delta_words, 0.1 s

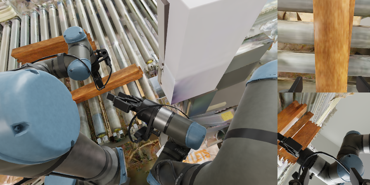R -151 501 281, -86 0 50, -29 -82 -50, 70. L -288 681 469, 0 100 0, 41 0 -91, 88. Camera 743, -11 86 49, 99 13 0

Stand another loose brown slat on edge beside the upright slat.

R tipnear 2 tipleft 1 open 1 L down 1 near 2 tipaway 0 close 4
